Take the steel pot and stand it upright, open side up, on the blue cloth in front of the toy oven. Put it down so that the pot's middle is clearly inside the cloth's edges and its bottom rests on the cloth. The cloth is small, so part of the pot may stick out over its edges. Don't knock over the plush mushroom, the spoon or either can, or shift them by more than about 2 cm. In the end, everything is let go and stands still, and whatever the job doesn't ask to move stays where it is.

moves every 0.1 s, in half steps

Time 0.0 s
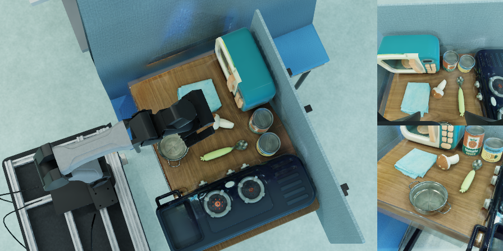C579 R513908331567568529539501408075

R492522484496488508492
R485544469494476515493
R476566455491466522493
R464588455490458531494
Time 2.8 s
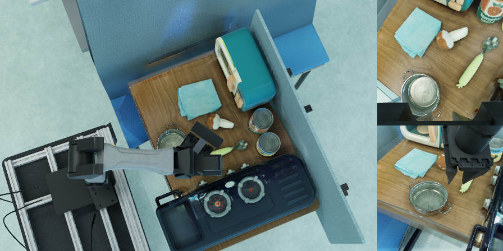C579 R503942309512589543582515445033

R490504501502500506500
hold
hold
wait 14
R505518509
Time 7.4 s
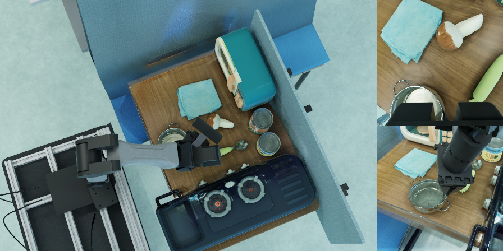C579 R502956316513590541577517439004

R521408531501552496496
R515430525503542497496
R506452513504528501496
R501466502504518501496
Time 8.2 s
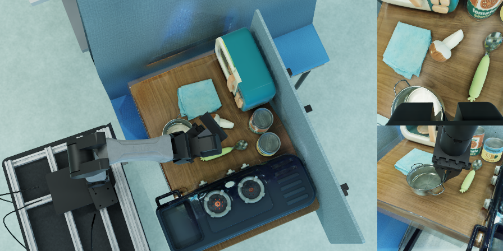C579 R505948320521590538564517425004

R503476501
R498488501
R496498499
R496504499
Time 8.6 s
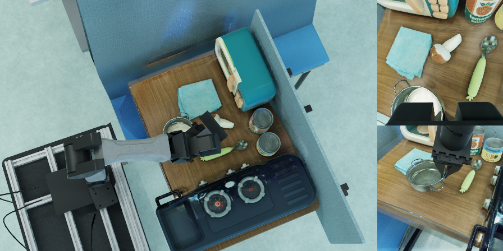C579 R505946321522590538563516424004

hold
hold
hold
R509498526503512501496
R515492556504528501496
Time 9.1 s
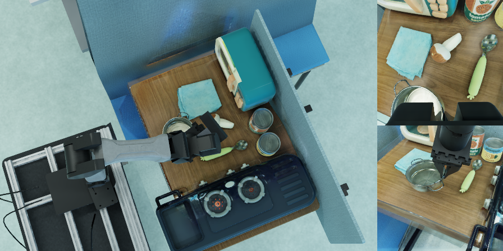C579 R504945322522590537561518423004

R525492578504538501496
R537492591506544498496
R552500590507550496496
R558512588507556496496
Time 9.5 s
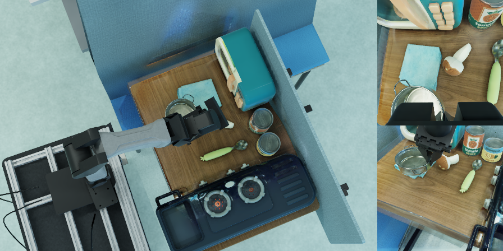C579 R505943335526590535546520414004

R556532584508556497496
R556542582508556497496
R550534559507542496496
R547536545508542493496
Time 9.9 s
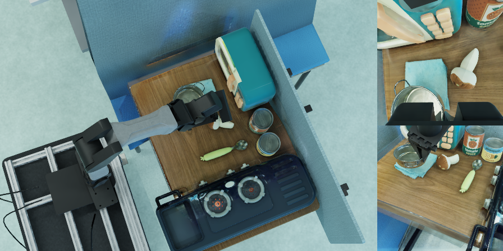C579 R509949346530591529526522406004

R545538538508544491496
R536542532508534491496
R523552524504522494496
R510550511501512496496
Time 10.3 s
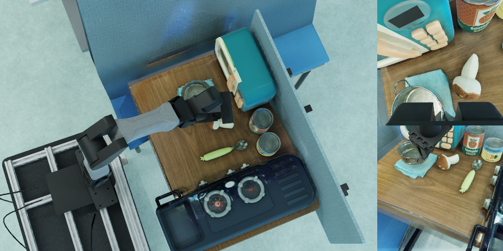C579 R513952349537589527512524404004

R506548504499506498496
R504540505
R504536505
R501532504
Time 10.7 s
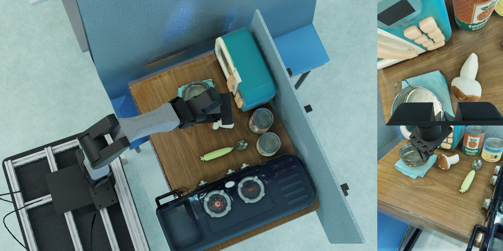C579 R513954349538589526510524404004

R501530502
R499530503
R501528504
R501528504
R501528504
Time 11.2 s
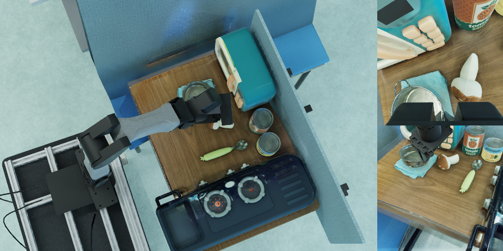C579 R513955349538588526510524404004

R499524503499500498532
R499512503499500498532
R498492501499500498527
R497476497499500498505
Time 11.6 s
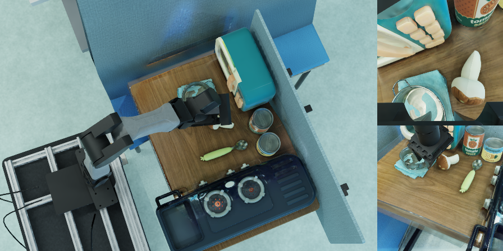C579 R513958350539588526510524404037

R483444487
R471412478
R453386468
R442376461
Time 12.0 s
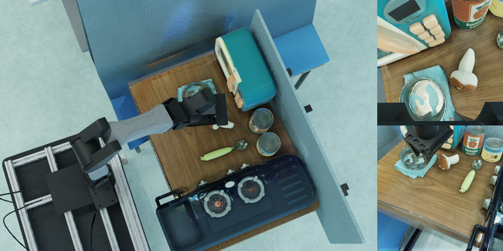C579 R509948348540587527511525404037

R455410467
R466450474496500506500
R476482479494500508500
R481490481494500508500
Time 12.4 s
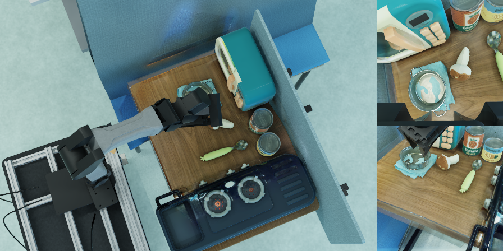C579 R506941346541587527511525404037

R486488484496500506500
R488486489
R494484494
R499486496
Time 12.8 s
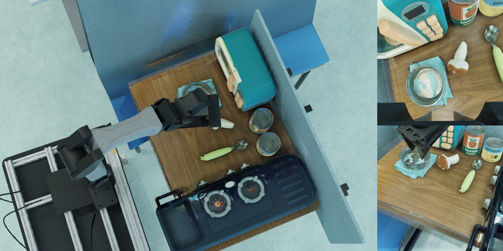C579 R504940345538589526510524403037

R501488497
R504494499
hold
hold
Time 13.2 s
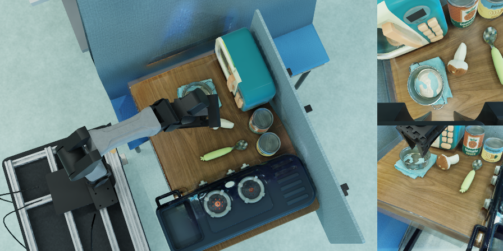C579 R504939344539588526510524403037

hold
hold
hold
hold
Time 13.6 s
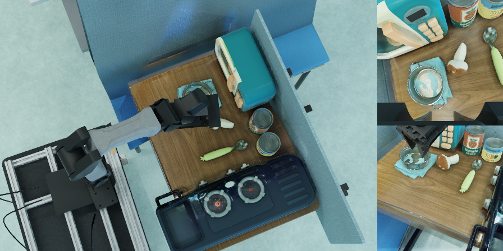C579 R504939344539588526511524403037

hold
hold
hold
hold
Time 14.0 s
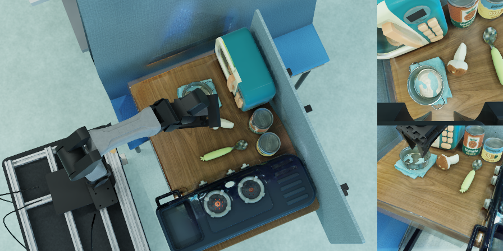C579 R504939344539588526511524403037

hold
hold
hold
hold
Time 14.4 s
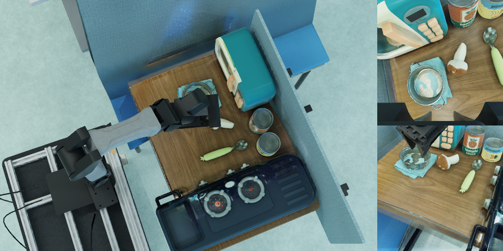C579 R504939344539588526511524403037

done
